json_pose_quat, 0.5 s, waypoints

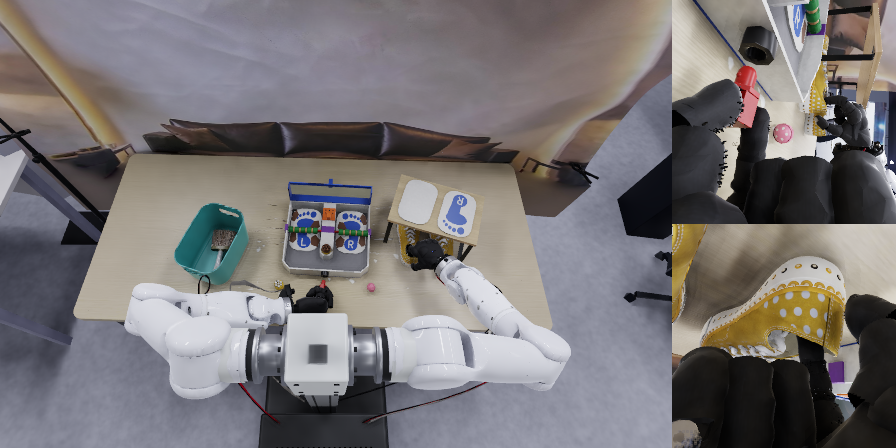R 399 -308 51, 3 45 -89, -100 -1 -4, 23, tips -41 -131 195, -21 -156 194, -42 -128 96, -29 -131 86, -8 -124 84. L 299 1 33, 69 -23 -69, -7 -97 25, 11, tips -6 145 195, -7 157 180, -28 134 93, -16 135 89, 2 128 78. Camera -147 -24 1279, 49 -2 -87, -2 -100 1
{"right": {"position": [0.399, -0.308, 0.051], "rotation": [0.175, -0.695, 0.681, 0.151], "gripper": 0.023, "thumb": [-0.041, -0.131, 0.195], "index": [-0.021, -0.156, 0.194], "middle": [-0.042, -0.128, 0.096], "ring": [-0.029, -0.131, 0.086], "little": [-0.008, -0.124, 0.084]}, "left": {"position": [0.299, 0.001, 0.033], "rotation": [0.129, 0.919, 0.013, 0.373], "gripper": 0.011, "thumb": [-0.006, 0.145, 0.195], "index": [-0.007, 0.157, 0.180], "middle": [-0.028, 0.134, 0.093], "ring": [-0.016, 0.135, 0.089], "little": [0.002, 0.128, 0.078]}}

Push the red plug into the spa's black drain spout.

{"right": {"rotation": [0.174, -0.695, 0.681, 0.151], "gripper": 0.026, "index": [-0.020, -0.155, 0.193]}, "left": {"position": [0.316, -0.004, 0.035], "rotation": [0.122, 0.916, 0.030, 0.382], "gripper": 0.000, "thumb": [-0.007, 0.145, 0.195]}}
